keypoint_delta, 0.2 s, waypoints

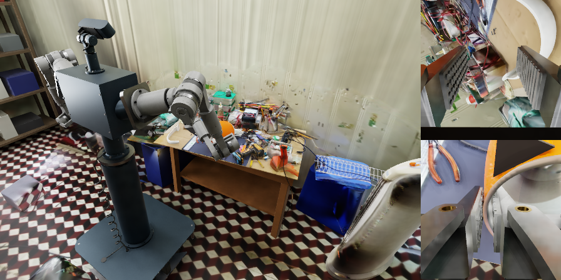R -41 788 1286, 30 75 59, 95 -24 -17, 7. L -310 798 1358, 72 43 54, -54 84 4, 43. Camera 910, 0 54 84, 100 0 0

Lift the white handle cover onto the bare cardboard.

R491518488514488507500491509 L500500500498504500503496500
